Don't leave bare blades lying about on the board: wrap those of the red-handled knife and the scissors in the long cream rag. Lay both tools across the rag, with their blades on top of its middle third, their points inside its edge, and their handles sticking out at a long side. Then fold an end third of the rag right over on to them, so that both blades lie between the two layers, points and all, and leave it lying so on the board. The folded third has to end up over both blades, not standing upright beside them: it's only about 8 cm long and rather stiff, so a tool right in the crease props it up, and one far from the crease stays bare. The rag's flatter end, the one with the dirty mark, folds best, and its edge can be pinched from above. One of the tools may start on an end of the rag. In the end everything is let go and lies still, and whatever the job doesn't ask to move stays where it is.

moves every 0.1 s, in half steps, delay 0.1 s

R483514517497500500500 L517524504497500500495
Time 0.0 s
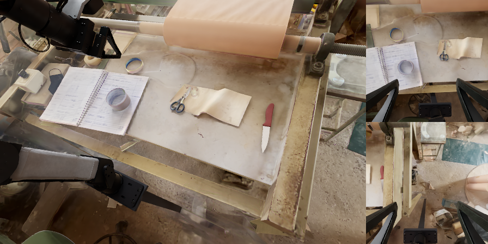C558 R597564271519588544591501459098 L431564346519589540590500457098

R466526537494498501500 L532550510496500502495
R468526534 L530546509
R468530538495502504490 L532548513499498502492
R469534544495506504490 L535548523502494501492
R457542553493506503494 L545566523498494503500
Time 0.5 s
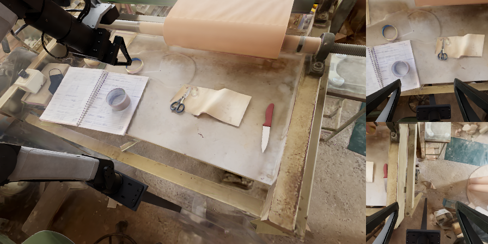C558 R591568277517589542592500462091 L437573347519591537589500455089

R466536544493506503500 L536550518
R470534542493508503494 L534552524499494502492
R467534546494508501494 L536556526499494502492
R456540555493506503500 L545570523496494502500
R465534542494504501500 L538558520497496500500
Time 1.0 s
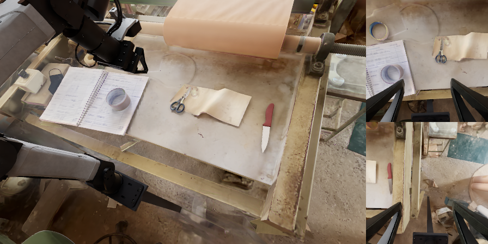C558 R582575287514591538593501463083 L445585349517593533589500455079

R468536541494506501493 L536556521497494500492
R466536544493506500493 L538556522499494502492
R454542553492504501500 L548568522498496503495
R464534543492504501500 L537560517496496502500
R467526546496506499493 L533560519496494502492
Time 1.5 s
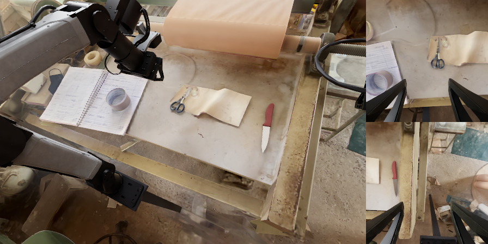C558 R573584296512594532593500464077 L453598352515594529589500454071

R465518549498506499493 L535560520499494502492
R455522559500504500500 L543574519498496503500
R465522546 L533562512496496502500
R465526546497504500494 L531562515496496502492
R462524549496504499494 L532564518498494503492
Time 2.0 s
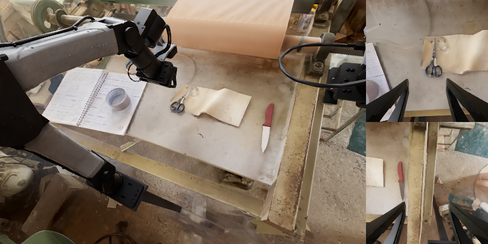C558 R565591305511595529593500464069 L460610354514596526589500455062

R453528560494504501500 L538578515495496504500
R463526545494502501500 L529568508495496504500
R463530542493504500493 L523558506495496504494
R460528543493504500493 L519548508498496503494
R449532554493502500500 L521554508
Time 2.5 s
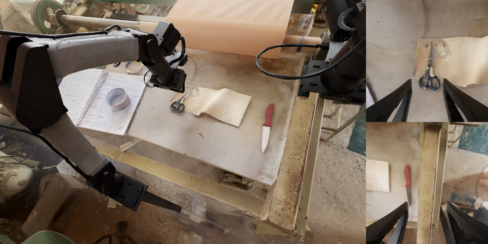C558 R557597315509596526593501464060 L466622357512596524590500456052

R461530534492502501500 L517544504
R463538528488502499493 L508528503
R463540530487502501493 L500514500
R454546543489500502500 L497510498
R461540526487500501500 L493510495497498505500
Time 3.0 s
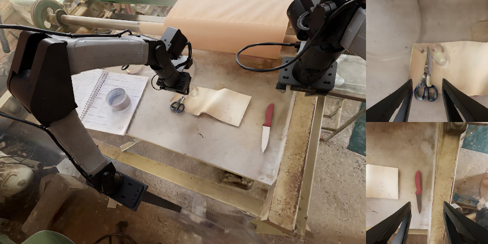C558 R549603326508597524593501464053 L470627358512596524590500456051

R470554515483500503500 L493510493497498505500
R475560511479502505500 L493510493497498505500
R477556511479502505500 L493510493495498504500
R482568504477500505494 L495510494495498504500
R486568492474500506494 L496508492
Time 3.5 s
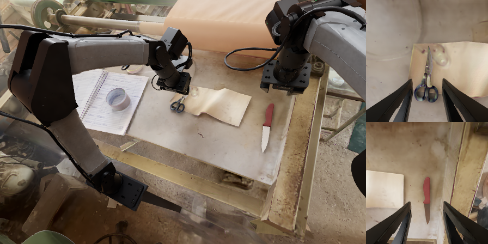C558 R544613334506598518593501464051 L469628358511596524590500457051

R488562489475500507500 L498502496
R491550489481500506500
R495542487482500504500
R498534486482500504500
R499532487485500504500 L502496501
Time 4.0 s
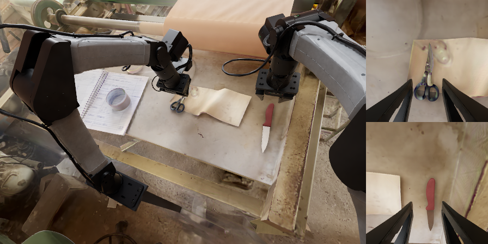C558 R542623335503599510593501464047 L468629357510597522590501457051

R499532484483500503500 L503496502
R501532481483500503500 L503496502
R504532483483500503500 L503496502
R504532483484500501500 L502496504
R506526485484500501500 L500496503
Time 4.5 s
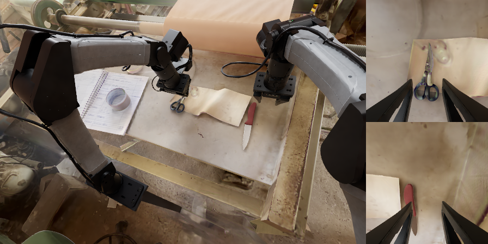C558 R541628335501600507593501464047 L469629357510597522590501457051

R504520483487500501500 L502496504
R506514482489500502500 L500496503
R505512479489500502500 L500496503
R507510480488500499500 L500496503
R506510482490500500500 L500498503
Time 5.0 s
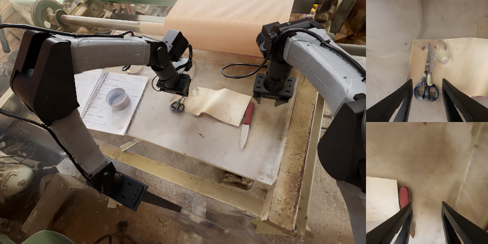C558 R541629336501600505593501464047 L469629357510597522590501457051

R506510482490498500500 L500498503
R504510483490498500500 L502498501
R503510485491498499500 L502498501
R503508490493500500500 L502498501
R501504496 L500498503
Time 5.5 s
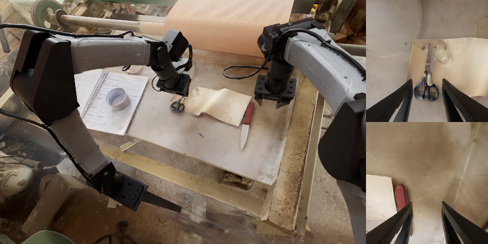C558 R541630333501600501593500464047 L469629357510597522590501457051

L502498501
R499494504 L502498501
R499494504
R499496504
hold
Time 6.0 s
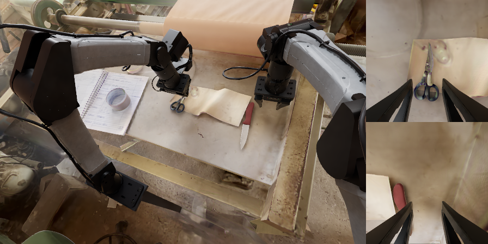C558 R541631333501600500593499464047 L469629357510597522590501457051

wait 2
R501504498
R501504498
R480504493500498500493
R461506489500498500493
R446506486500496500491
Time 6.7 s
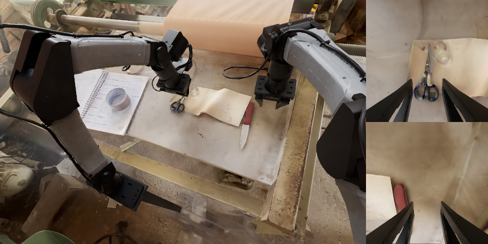C558 R541631333501600500593499464042 L469629357510597522590501457051

R440498491503496500494
R439490496506496502500
R455488497506500502500
R467490498504502501495
R473488500506502499495
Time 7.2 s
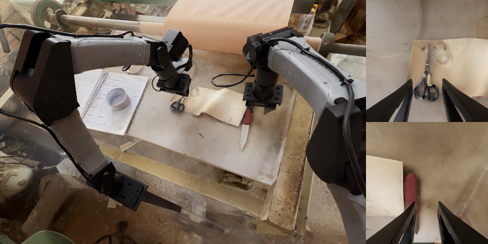C558 R533633330501600498595499468034 L469629357510597522590501457051

R471486499507502500500
R468488500506500499500
R470488498
R470484501507500500500
R476482503507502500500
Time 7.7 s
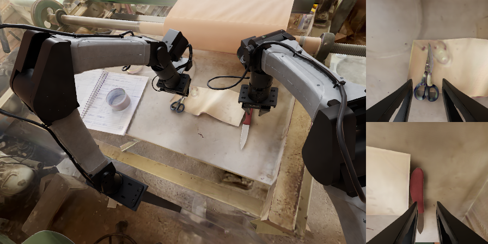C558 R529633329501600497595498468031 L469629357510597522590501457051

R482484502507502500500
R486484502507502500500
R488482503507502500500
R488480503507502500500
R488478506507500500500
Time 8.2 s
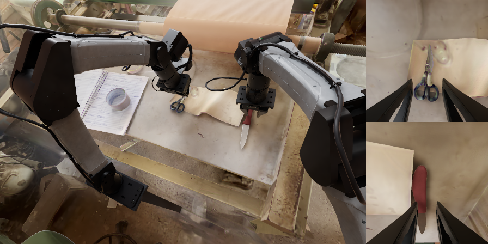C558 R528634329501600497595498467031 L469629357510597522590501457051

R489478505507500500500
R492478504507500500500
R498480506
R501482506
R504488505
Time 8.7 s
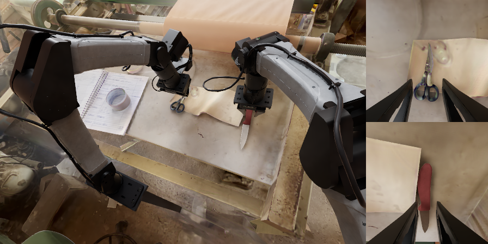C558 R526632329500600500595500467031 L469629357510597522590501457051

R504498501
R504502501
R503504500
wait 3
R501512496 L498510499
R499522492 L497524498
R497528490 L496532495498502499500
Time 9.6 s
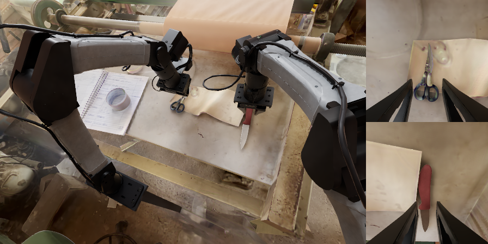C558 R527632329501600500595499467031 L469629358511597523590500457051

R493522495 L493542490
R490512503 L489544485492502501500
R489506505 L490540486492502501500
R490510503 L490540486492502501500
R490514500 L490546483490502503500
